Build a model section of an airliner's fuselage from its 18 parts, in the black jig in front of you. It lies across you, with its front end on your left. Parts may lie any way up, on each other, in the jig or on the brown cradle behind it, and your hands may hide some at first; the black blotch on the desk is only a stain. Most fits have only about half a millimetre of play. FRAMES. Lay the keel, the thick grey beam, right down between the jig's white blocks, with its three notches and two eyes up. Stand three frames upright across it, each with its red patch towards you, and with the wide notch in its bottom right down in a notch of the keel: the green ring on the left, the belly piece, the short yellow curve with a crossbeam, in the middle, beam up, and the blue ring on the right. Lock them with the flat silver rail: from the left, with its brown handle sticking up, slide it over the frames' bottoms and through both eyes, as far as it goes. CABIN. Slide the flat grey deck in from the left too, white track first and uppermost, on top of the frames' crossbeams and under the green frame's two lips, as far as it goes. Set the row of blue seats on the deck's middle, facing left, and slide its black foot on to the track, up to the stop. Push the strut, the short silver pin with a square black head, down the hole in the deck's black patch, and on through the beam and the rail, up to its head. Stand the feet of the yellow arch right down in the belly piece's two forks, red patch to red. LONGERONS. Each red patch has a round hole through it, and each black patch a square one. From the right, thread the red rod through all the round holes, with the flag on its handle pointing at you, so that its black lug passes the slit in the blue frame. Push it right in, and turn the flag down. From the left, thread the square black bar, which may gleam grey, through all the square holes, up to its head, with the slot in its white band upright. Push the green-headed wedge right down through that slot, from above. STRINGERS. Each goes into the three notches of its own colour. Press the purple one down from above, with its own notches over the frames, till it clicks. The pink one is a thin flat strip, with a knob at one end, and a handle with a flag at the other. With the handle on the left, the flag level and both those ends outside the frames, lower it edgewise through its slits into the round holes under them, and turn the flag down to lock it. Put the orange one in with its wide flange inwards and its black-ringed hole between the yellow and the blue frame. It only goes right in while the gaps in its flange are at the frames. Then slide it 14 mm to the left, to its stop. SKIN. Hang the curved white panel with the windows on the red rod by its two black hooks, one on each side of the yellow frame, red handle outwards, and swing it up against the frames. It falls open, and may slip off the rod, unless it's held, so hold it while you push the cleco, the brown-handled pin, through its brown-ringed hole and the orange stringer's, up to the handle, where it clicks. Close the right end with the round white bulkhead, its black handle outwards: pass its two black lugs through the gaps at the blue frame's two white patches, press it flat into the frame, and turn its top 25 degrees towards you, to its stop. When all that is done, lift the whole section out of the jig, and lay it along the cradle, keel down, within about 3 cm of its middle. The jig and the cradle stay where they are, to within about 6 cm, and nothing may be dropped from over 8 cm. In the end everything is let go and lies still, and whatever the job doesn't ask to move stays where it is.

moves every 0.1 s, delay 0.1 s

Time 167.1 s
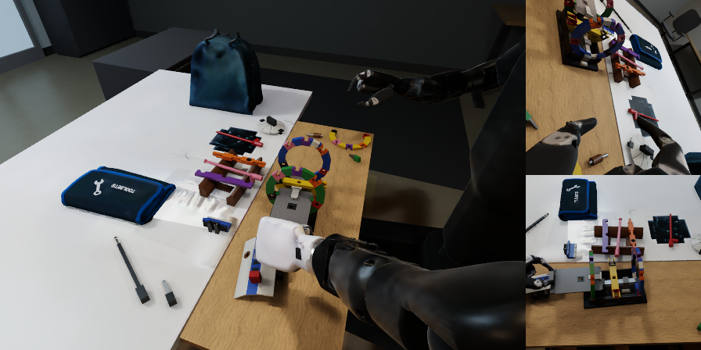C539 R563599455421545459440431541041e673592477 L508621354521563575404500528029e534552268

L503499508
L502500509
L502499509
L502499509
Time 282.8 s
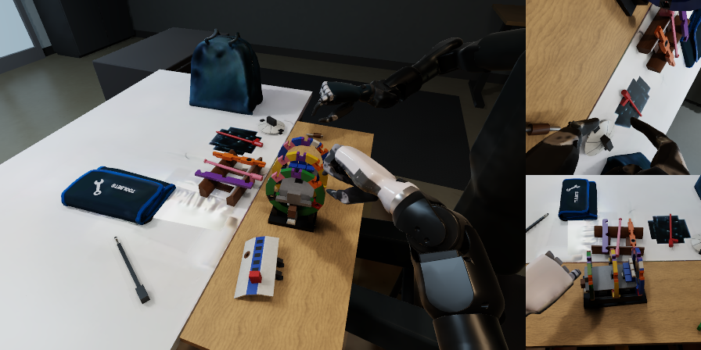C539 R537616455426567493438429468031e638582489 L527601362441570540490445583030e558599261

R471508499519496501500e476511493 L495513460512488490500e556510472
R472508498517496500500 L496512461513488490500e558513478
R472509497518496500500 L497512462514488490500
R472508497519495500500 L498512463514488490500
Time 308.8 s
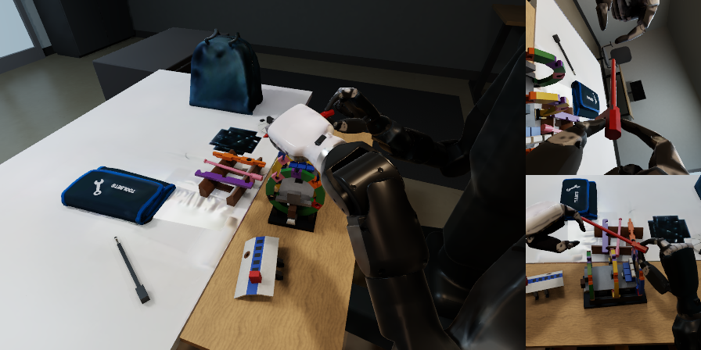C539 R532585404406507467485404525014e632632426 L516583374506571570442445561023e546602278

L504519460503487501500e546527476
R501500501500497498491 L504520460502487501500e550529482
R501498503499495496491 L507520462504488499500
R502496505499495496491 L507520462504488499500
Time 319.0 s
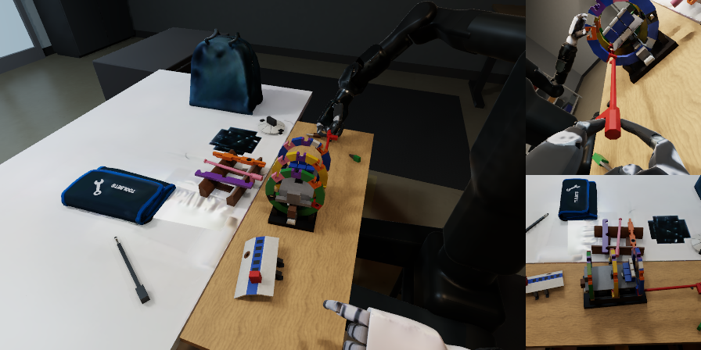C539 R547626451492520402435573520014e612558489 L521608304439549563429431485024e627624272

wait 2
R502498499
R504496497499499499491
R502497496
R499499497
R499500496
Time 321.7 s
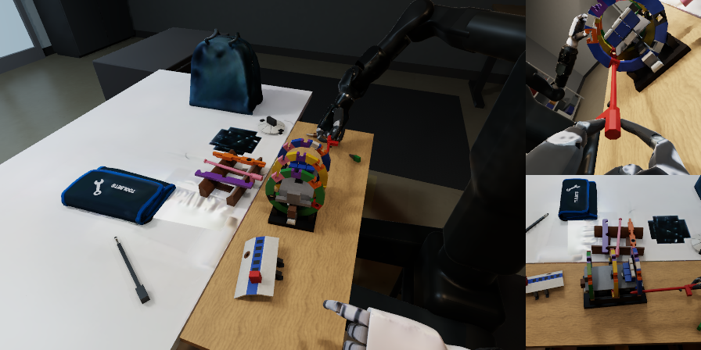C539 R545626441493519402436574519014e608556487 L521608304439549563429431485024e627624272

R497500491
R497500490
R497500491e493496497
R498499491e493496497
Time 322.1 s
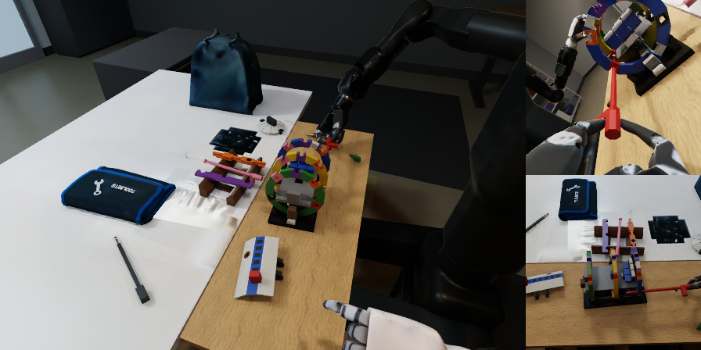C539 R544626438493519402436574519014e607556487 L521608304439549563429431485024e627624272

R497499491
R497499491
R497499490
R497500490
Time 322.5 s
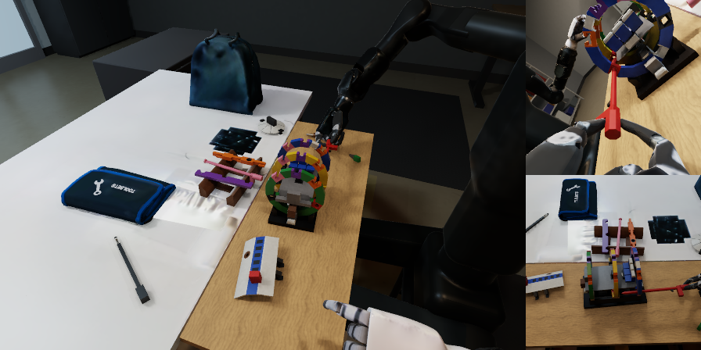C539 R544626436493519402436574519014e605555486 L521608304439549563429431485024e627624272

R497500491
R498499494
R499499496
R499499498
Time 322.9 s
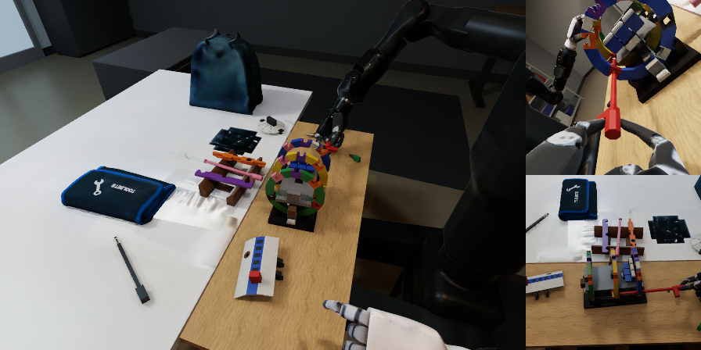C539 R543626434493520402436574519014e604555485 L521608304439549563429431485024e627624272

R499499498
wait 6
R499500497
R498500494
R498500493
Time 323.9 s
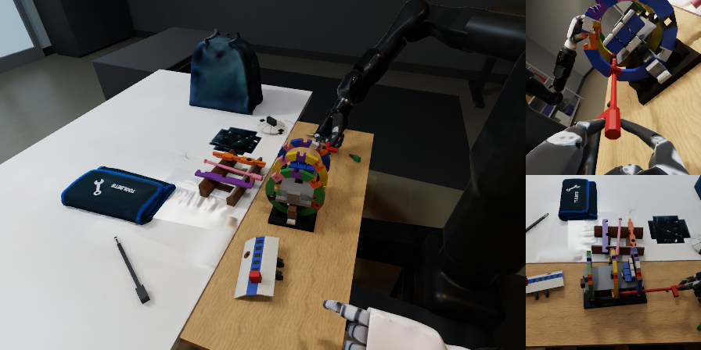C539 R543626432493519402436574519014e604555485 L521608304439549563429431485024e627624272

R498500493
R498500493
R498500492
R498500492
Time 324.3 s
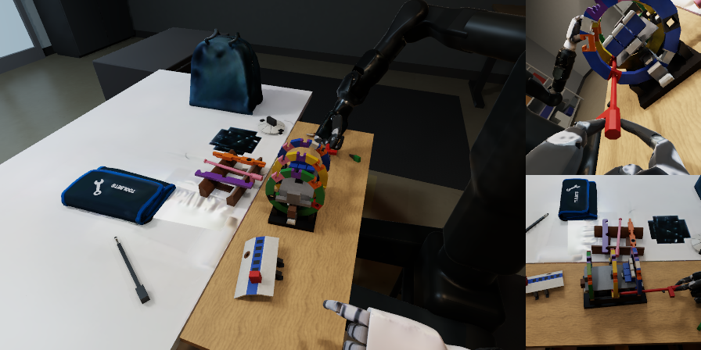C539 R542626430493519402436574519014e603556485 L521608304439549563429431485024e627624272

R497499492
R497499491
R497500490
R498500491
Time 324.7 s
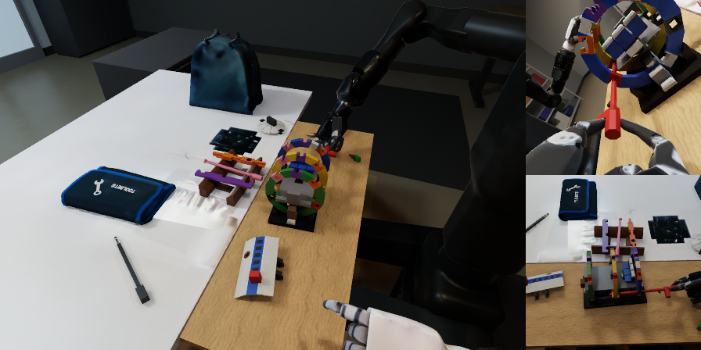C539 R541626427493520402436574519014e601556484 L521608304439549563429431485024e627624272

R498499492
R498499492
R498499492
R497500490
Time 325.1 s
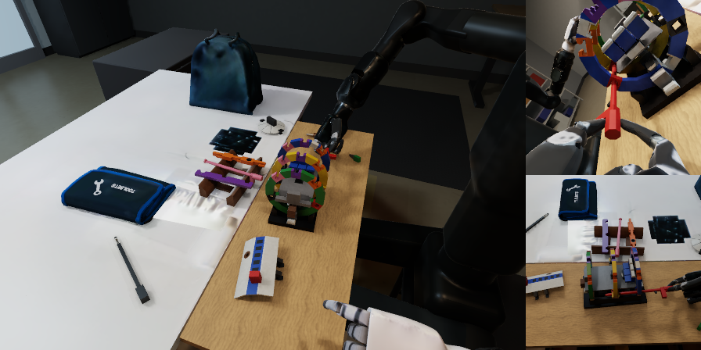C539 R541626425493520402436574520014e601556483 L521608304439549563429431485024e627624272

R500500500
R500500500
R501500502
hold
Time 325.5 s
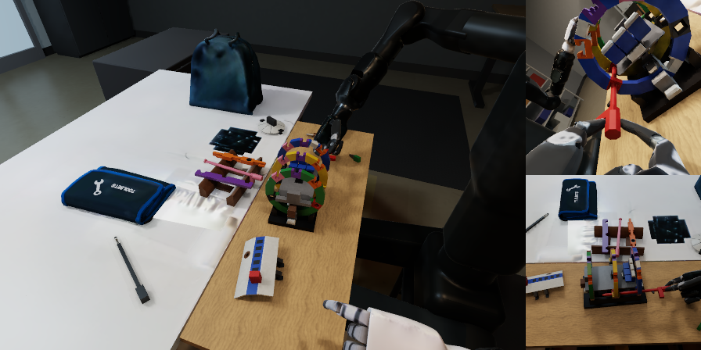C539 R540626424493519402436574519014e600556483 L521608304439549563429431485024e627624272

hold
R502502503501501499491
R503502505
R503502504
R502502504
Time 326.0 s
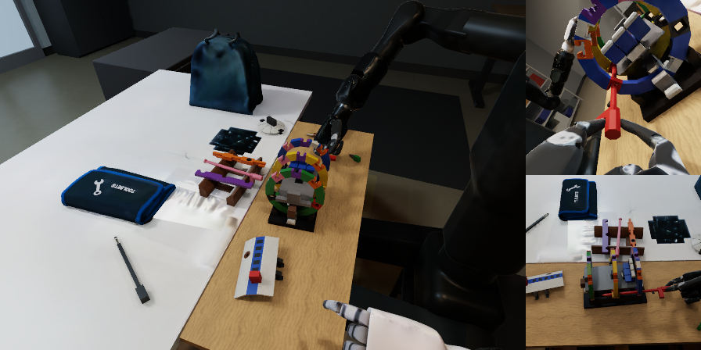C539 R540626424493520402436574520014e600556483 L521608304439549563429431485024e627624272

R502502503
R502501503
R502501503
R502502502
R501501501
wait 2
R500502501500499500491
R500502500
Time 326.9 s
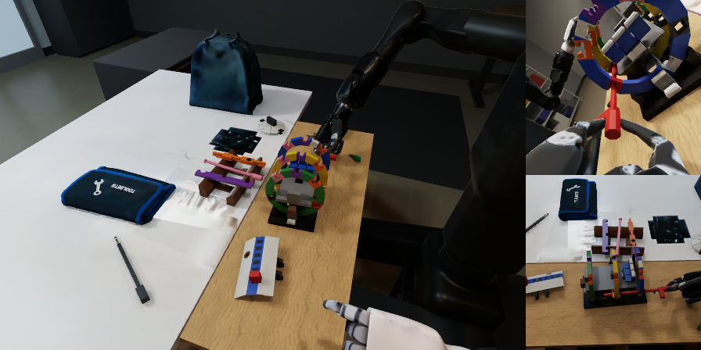C539 R540626424493520402436574520014e600556483 L521608304439549563429431485024e627624272

R499501497
R497499494500499501491
R496499495
R497499494
R497500492
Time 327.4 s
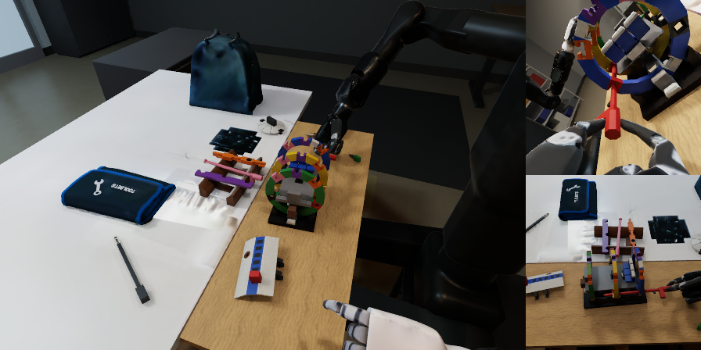C539 R540626424493520402436574520014e600556483 L521608304439549563429431485024e627624272

R496500491
R497500490
R497500490
R497500490
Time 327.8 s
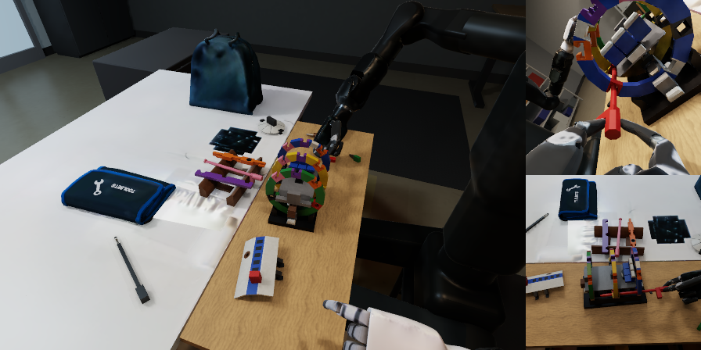C539 R540626422493520402435574520014e599557482 L521608304439549563429431485024e627624272

R496500489
R496500489
R496500489
R497500490
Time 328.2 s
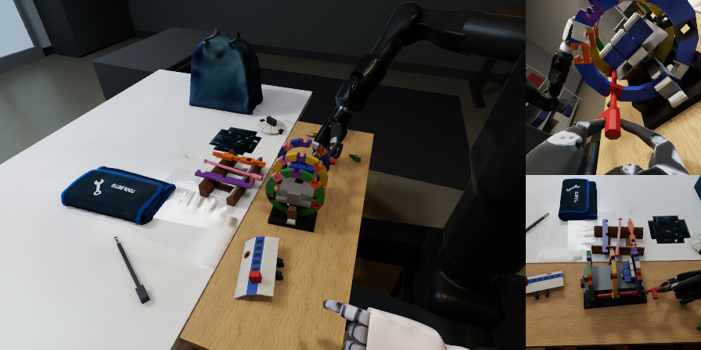C539 R539626419493520402436574520014e597557481 L521608304439549563429431485024e627624272

R497500490
R497499490
R497499489
R496500489
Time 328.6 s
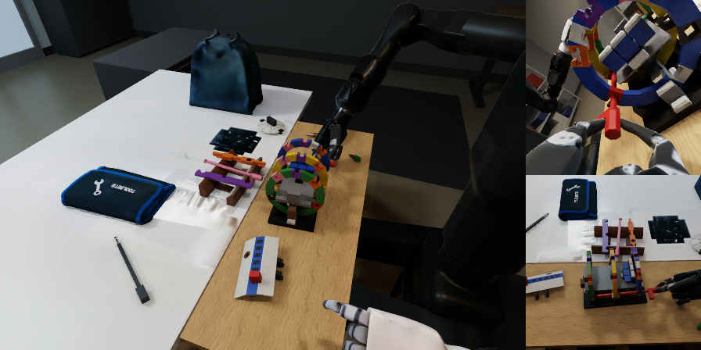C539 R538626417493520402436574520014e596557481 L521608304439549563429431485024e627624272

R496500488
R496499487
R496499488
R496499488
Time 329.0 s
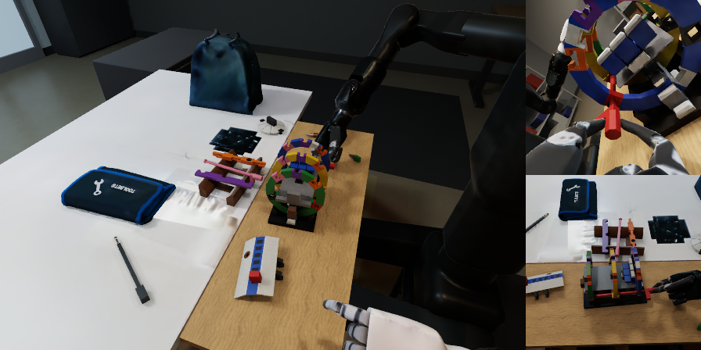C539 R538626414493521402436574520014e595558480 L521608304439549563429431485024e627624272

R497499491
R498499494
R499499496
R499498497
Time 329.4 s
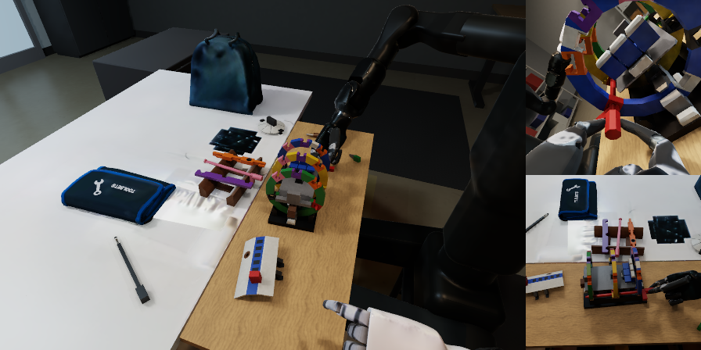C539 R537626413493521402435574520014e594558479 L521608304439549563429431485025e627624272

R499498497
R499499497
R499499497
R499499498
R499499499
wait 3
R500500501501500507491
R501502503503500513491
R502501503503501515491
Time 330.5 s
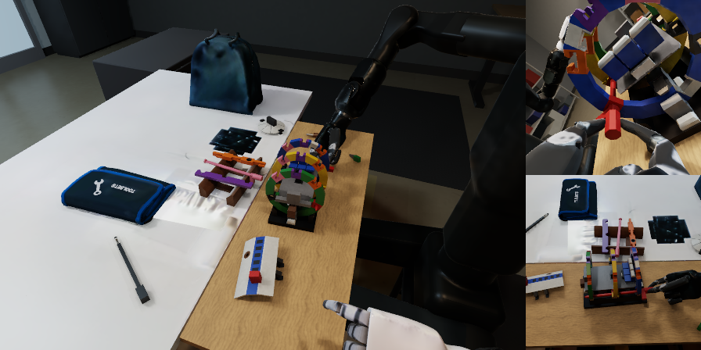C539 R537626412493522403431569521014e594559479 L521608304439549563429431485025e627624272

R502501502503501514491
R503502502503501513491
R503502502503501513491e516519507
R502502502503501513491e519522507
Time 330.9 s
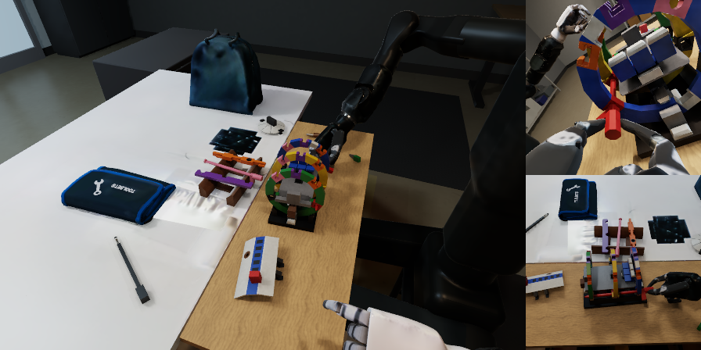C539 R537626412489526404418551524014e597563481 L521608304439549563429431485025e627624272

R502502502502502513491
R503503502502502513491
R503503502503501513491
R503503502503501513491e521526503
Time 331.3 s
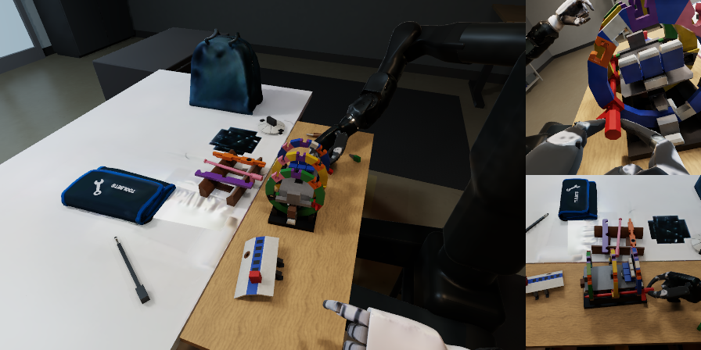C539 R537626412482528406408531526014e603571482 L521608304439549563429431485025e627624272

R502503502503501513491e524530503
R503504503502502512491
R504505502502501512491
R503504502503501513491e519526498
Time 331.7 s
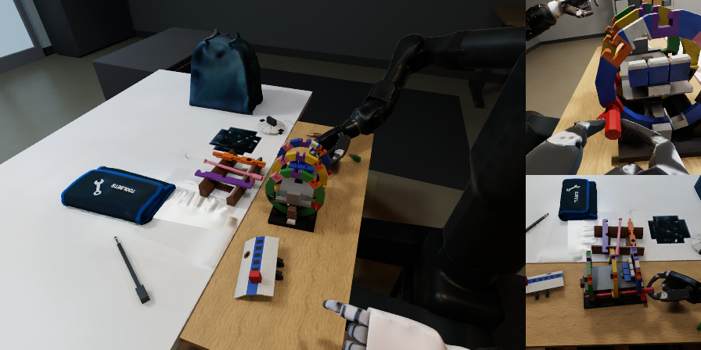C539 R537626412478529407405513527014e608578482 L521608304439549563429431485025e627624272

R502504502503501513491e521529497
R503505502502502512491
R503506502502501512491
R503505502503501513491e518526493
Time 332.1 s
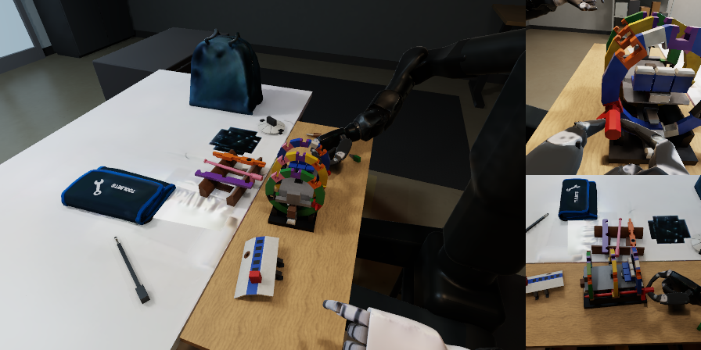C539 R537626412472529408404492527014e614587481 L521608304439549563429431485025e627624272

R502504501503501513491e520529491
R502505502502502512491
R503506501502501512491
R503505501501501507491e511517492
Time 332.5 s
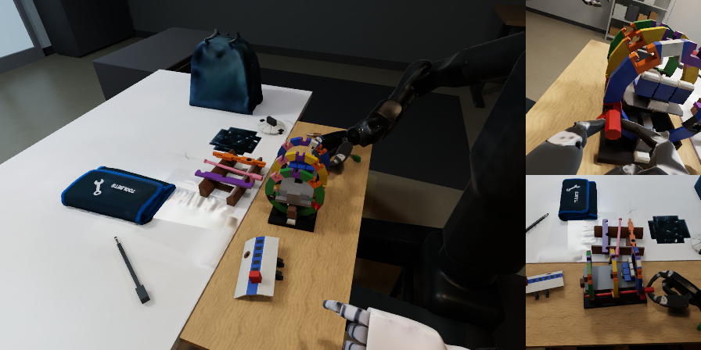C539 R537626412467527410407472525014e618595478 L521608304439549563429431485025e627624272

R502505501e509511496
R501504502
R502504501
R502503501
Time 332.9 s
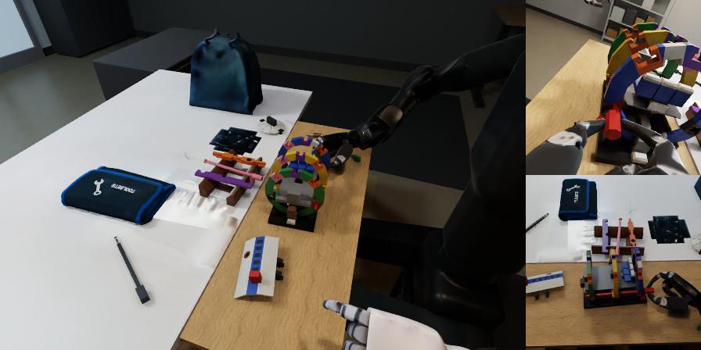C539 R538626412465525410409468526014e620598477 L521608304439549563429431485025e627624272

R501503501
R501502501
R501502501
R500502501
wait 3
R500500500500500500531
R501500500500500500531
R500500500500500500520
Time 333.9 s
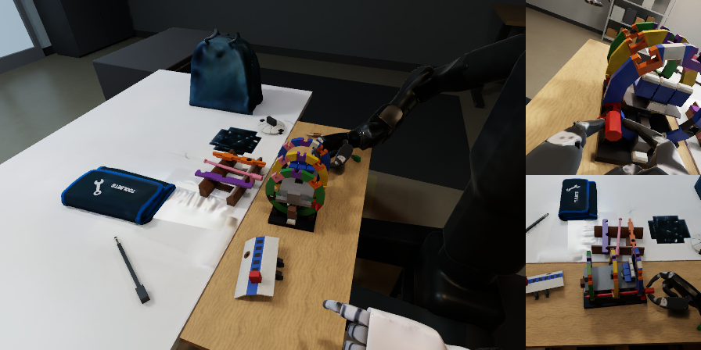C539 R538627412465526410409468526025e620598477 L521608304439549563429431485025e627624272

R500501501501500500505
hold
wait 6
R504497511 L497500501504503499506
R508494522 L494501502507506498506
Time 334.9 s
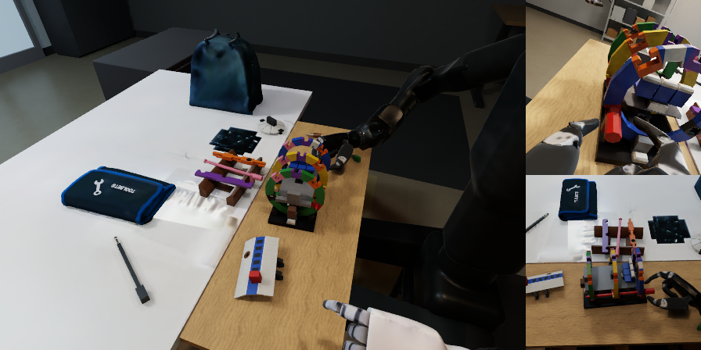C539 R538626412465526410409468526034e621598477 L521608304440548564429431485025e626624272

R513490532502502501500e529494512 L490504501510507498500
R515487536504505502500e536494512 L488503501511508498500
R513492528503505501500 L490503501508506498500
R516492525506507501500 L489502501508507498500
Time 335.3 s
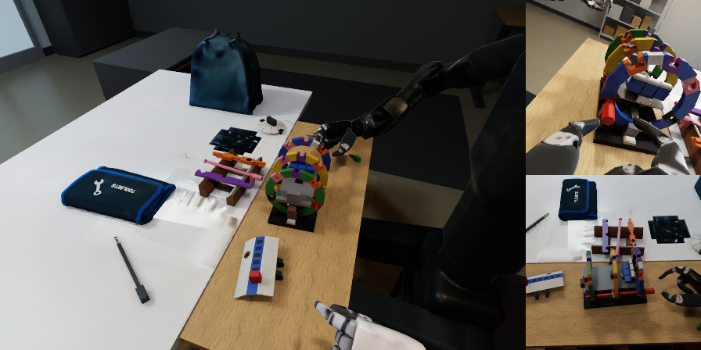C539 R542621424461528412411464528035e630595481 L517610305448539576425436482027e621623269

R518486525509510503500 L488502503512510497500e479493484
R515485519506508503500e531495506 L489504502508508497500e482493485
R516487521507508503500e532495504 L489504501506508497500
R518485525509511504500 L488502502510510496500
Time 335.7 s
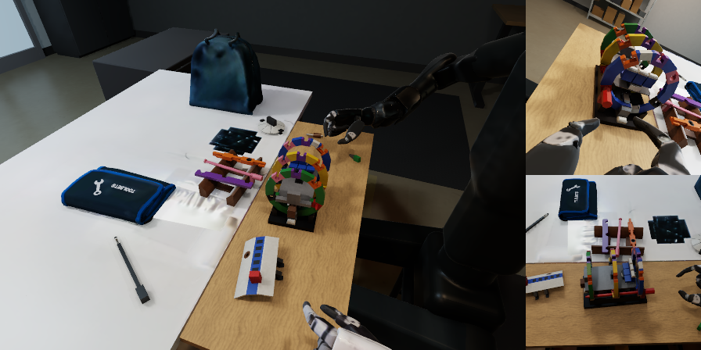C539 R546616431451535420416456533035e640590485 L514610306459529586421442481027e615622265

R516489518506508502500 L489503502507507496500
R516487521507508503500 L488503503507508496500
R517484524510510504500 L487502504510511494500
R515488518507508503500 L488503502506508496500
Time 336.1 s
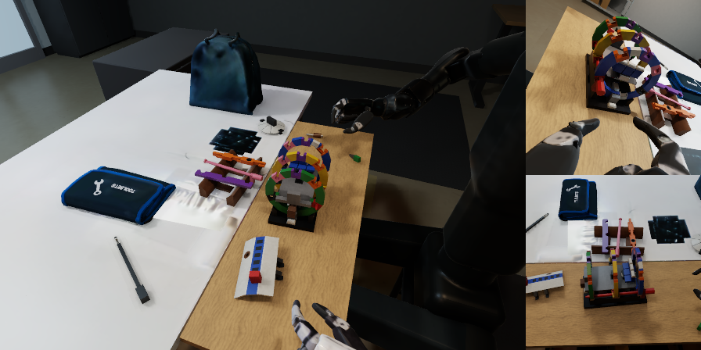C539 R551611438441539430422449537035e647587486 L511612307470520593416449483027e609621263

R515488520507508503500e524488502 L487502502505508496500
R517485524509510504500e526486502 L486502504508511493500
R515488517506508502500 L487503502505508494500e477505509
R516489519507508502500 L485502503505509494500e474506512
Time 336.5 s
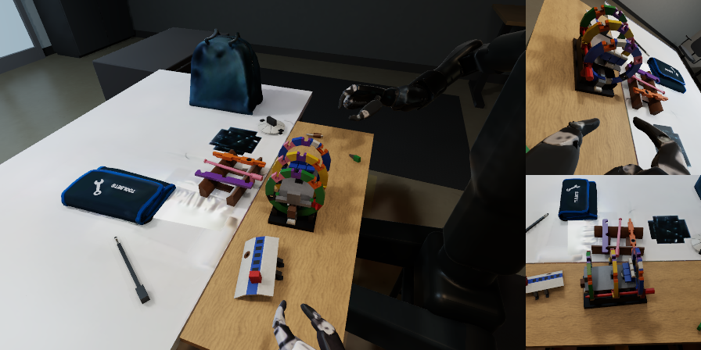C539 R556605446430542442430440540035e655582488 L507614308484513598410458490027e600620262

R517486522509510504500 L482500503509511492500
R517486522509510503500 L478504505508513489500
R515489519507508502500 L477503505505514489500e458496509
R509494511504504501500 L476502504503514488500e456494511
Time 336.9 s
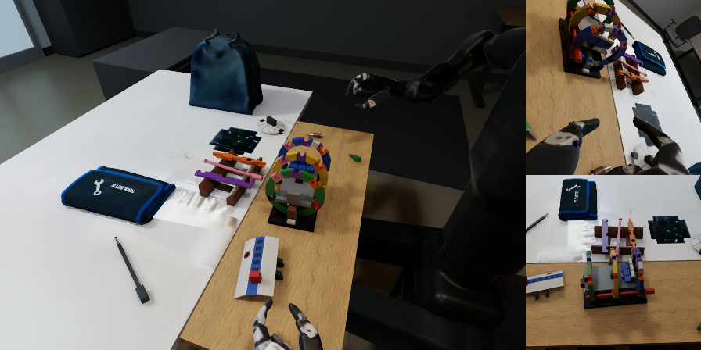C539 R562599454421544457440432541035e662576489 L501617310505503600404474506027e587620265

R505499505 L473499504503512487500
R502500501 L472499505500512487500
Re504504498 L473499505497513487500
Re504505497 L472499504494511487500
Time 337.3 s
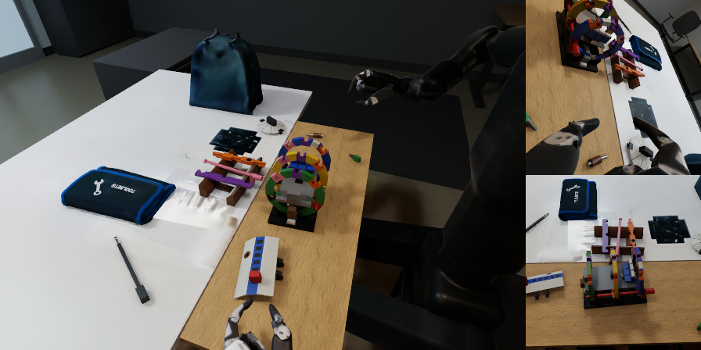C539 R563598455420545459440431540035e663574489 L494620312523499597403493523027e570615268

L470498504492510487500e450471509
R501502499 L470498505489509488500
L469495506489507489500
L470495507486505491500
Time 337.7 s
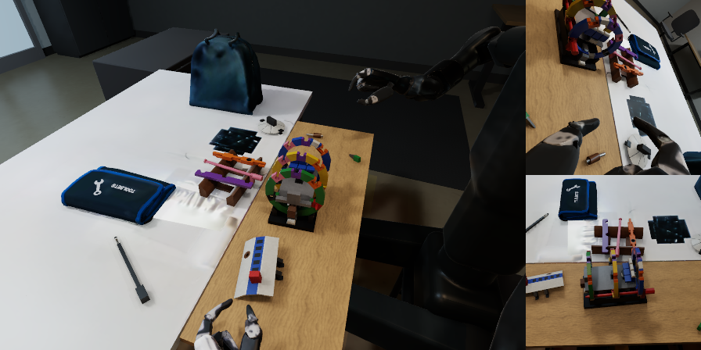C539 R563598456420545460440431541035e664574488 L486623313534505594407514533027e556606270

L470495506484503492500
L472495506483502493500
L472495506482500494500
L473495507482498497500
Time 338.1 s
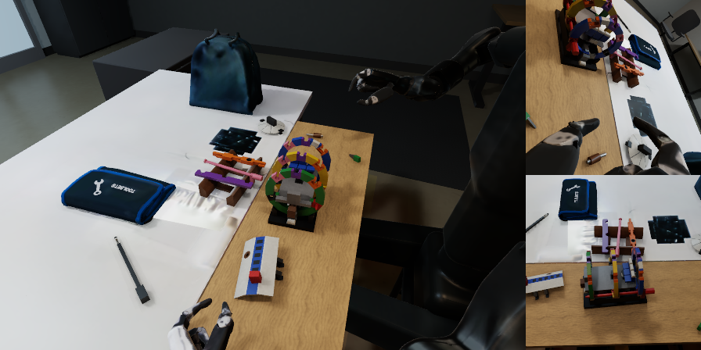C539 R563598456420545459440431541035e664574488 L476626315541524588412537530027e542594275

L474496507482496499500
L476498506481495500500
L478500506481494501500e492483499
L479499506482493503500e495487498
